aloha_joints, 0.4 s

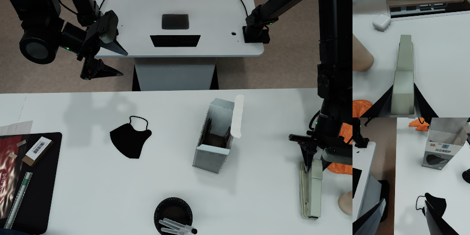R joints 5 93 86 -71 -51 -76, 316 -139 227, 4 79 -61, 100 -7 -2, 63. L joints 13 119 80 -4 19 15, 543 371 58, 72 -15 -67, -18 -98 3, 28. Camera 729 -4 707, -47 0 -88, 1 100 0
[0.222, 2.071, 1.399, -0.069, 0.327, 0.270, 0.32, 0.094, 1.630, 1.509, -1.234, -0.888, -1.319, 0.72]

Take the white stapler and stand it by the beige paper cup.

[0.222, 2.071, 1.393, -0.047, 0.304, 0.269, 0.00, 0.094, 1.630, 1.509, -1.234, -0.888, -1.319, 0.72]
